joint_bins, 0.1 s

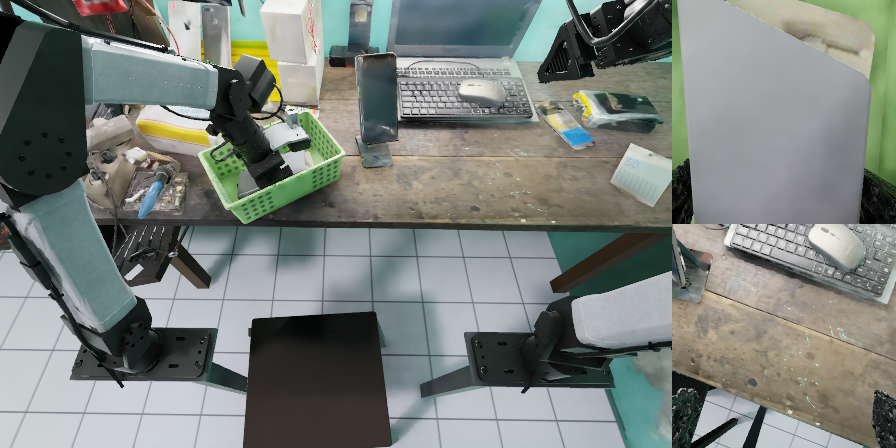R joints -8 85 98 -76 -13 -25, 334 -317 275, 47 17 -87, 34 -94 0, 94. L joints -22 110 71 -39 10 36, 346 135 19, 11 -25 -96, -87 -50 3, 80. Camera -84 4 548, 51 1 -86, 1 -100 0

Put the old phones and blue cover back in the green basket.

128 128 128 128 128 128 255 128 122 133 117 128 128 216
